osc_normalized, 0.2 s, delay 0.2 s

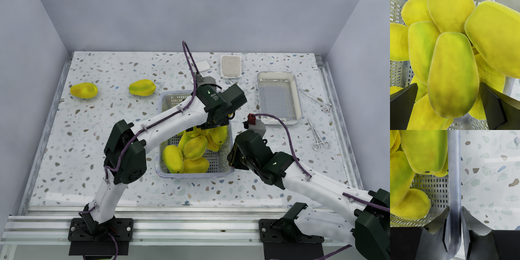R 221 -119 96, 65 26 -71, 2 -94 -33, 14. L 326 -21 146, 58 18 -80, 22 -97 -6, 85. Camera -159 7 962, 49 0 -87, 1 -100 0

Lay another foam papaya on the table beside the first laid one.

[0.000, 0.000, 0.000, 0.000, 0.000, 0.000, 1.00, 0.004, -0.002, -0.005, 0.000, 0.000, 0.000, -1.00]
